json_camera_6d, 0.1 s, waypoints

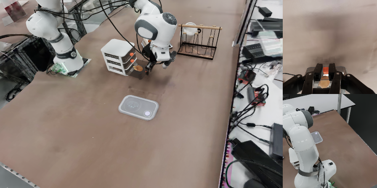R 46 -138 1010, -20 50 85, -50 69 -52, 15. Camera 708, -12 -65 -75
{"arm": {"position": [0.046, -0.138, 1.010], "rotation": [0.843, 0.527, -0.110, -0.500, 0.690, -0.523], "gripper": 0.015}}

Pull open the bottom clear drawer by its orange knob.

{"arm": {"position": [0.066, -0.127, 1.002], "rotation": [0.841, 0.533, -0.091, -0.497, 0.695, -0.520], "gripper": 0.001}}
